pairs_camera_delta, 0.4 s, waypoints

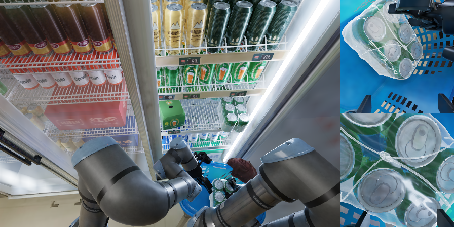R 363 442 1023, -1 34 94, -50 -82 29, 88. L 182 389 922, 48 82 32, 46 8 -88, 87. Camera 890, 0 -60 -80

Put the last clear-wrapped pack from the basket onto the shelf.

R: position x=-18 y=-2 z=-1 rotation rx=+1.3 ry=-5.4 rz=-1.4 grip=-1 | L: position x=+9 y=+28 z=+23 rotation rx=-0.1 ry=-0.1 rz=+0.2 grip=+1
